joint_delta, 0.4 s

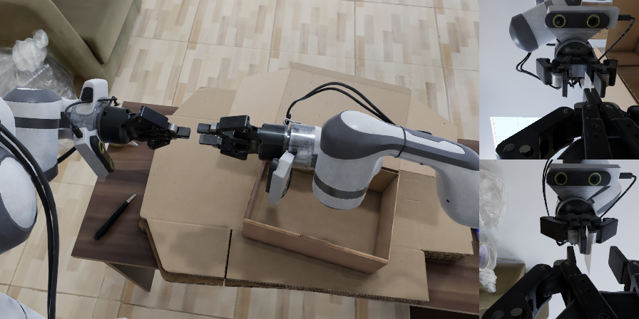R joints -46 89 90 -136 26 180 -26, 445 175 316, 0 100 0, 0 0 100, 40. L joints 25 10 -1 -133 -71 75 54, 444 216 313, 1 -100 0, -1 0 -100, 2. Camera 59 49 966, 46 6 -89, 14 -99 0

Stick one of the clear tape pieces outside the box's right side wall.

R500500500500500500500460 L500503500505501496501499
